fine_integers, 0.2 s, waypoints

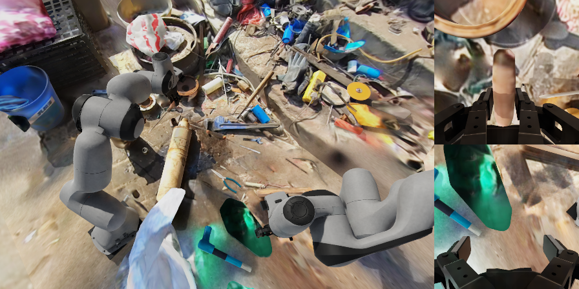R -83 -162 307, 2 -1 -100, 27 -96 1, 85. L 622 273 94, -1 -4 -100, -56 -82 3, 26. Camera -229 26 1253, 45 1 -89, 0 -100 -1
-8325,-16165,30720,31027,4237,284,8496,62219,27345,9424,29671,-9172,61,2551

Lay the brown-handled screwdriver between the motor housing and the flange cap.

-8324,-16156,30709,31030,4232,288,8496,62487,27530,9075,29634,-9189,99,29
